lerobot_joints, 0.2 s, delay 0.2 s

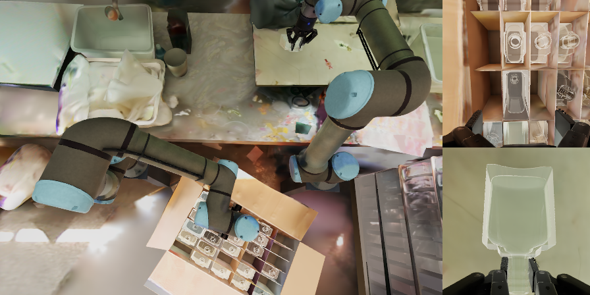R joints 95 -75 85 -94 -89 184, 553 -291 242, -10 -1 -100, 2 -100 0, 27. L joints 168 -110 -103 -67 90 -167, -239 -12 77, 4 18 -98, -91 40 4, 88. Camera -218 11 1063, 30 2 -96, 6 -100 0
{"right_j1.pos": 94.8, "right_j2.pos": -75.5, "right_j3.pos": 84.6, "right_j4.pos": -94.0, "right_j5.pos": -89.5, "right_j6.pos": 184.1, "right_grip.pos": 31, "left_j1.pos": 167.9, "left_j2.pos": -110.4, "left_j3.pos": -102.9, "left_j4.pos": -67.5, "left_j5.pos": 90.5, "left_j6.pos": -167.4, "left_grip.pos": 100}

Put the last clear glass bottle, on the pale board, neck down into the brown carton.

{"right_j1.pos": 94.7, "right_j2.pos": -72.4, "right_j3.pos": 77.9, "right_j4.pos": -89.0, "right_j5.pos": -89.5, "right_j6.pos": 184.0, "right_grip.pos": 0, "left_j1.pos": 167.9, "left_j2.pos": -108.9, "left_j3.pos": -100.2, "left_j4.pos": -71.6, "left_j5.pos": 90.5, "left_j6.pos": -167.4, "left_grip.pos": 100}
